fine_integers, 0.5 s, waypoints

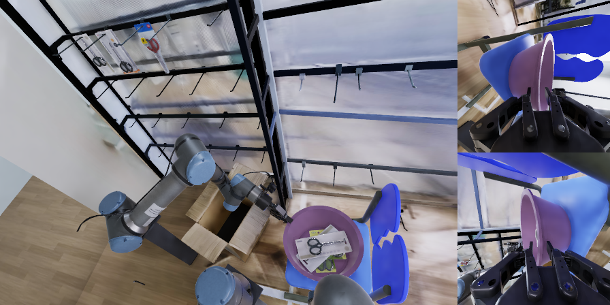R 247 -552 536, 76 55 -35, -27 -24 -93, 32. L 383 -310 527, -10 -93 -35, -3 -35 94, 34. Camera 46 -583 1619, 38 53 -76, 56 -78 -28
24685,-55198,53616,-17861,8745,-6492,3238,38323,-30967,52730,19272,-923,-755,3411

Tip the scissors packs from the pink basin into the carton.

24847,-55099,53597,-17869,8745,-6506,17,38293,-31226,52619,19289,-892,-737,2
